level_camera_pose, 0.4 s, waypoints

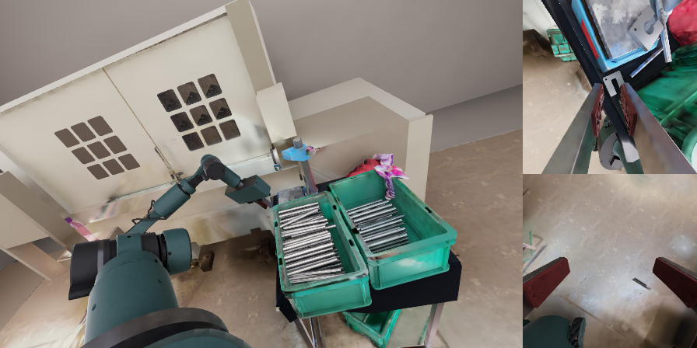R 483 835 -219, 43 87 26, 55 -2 -84, 86. L -167 539 643, 37 92 13, 87 -30 -39, 16. Base. Head 58 43. Camera 645, -18 52 83, 94 33 0
R621709195543587526555498416086 L458635411537592513587470461016 B500500500 E500500

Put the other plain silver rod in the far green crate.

L461643408558581499557458429017
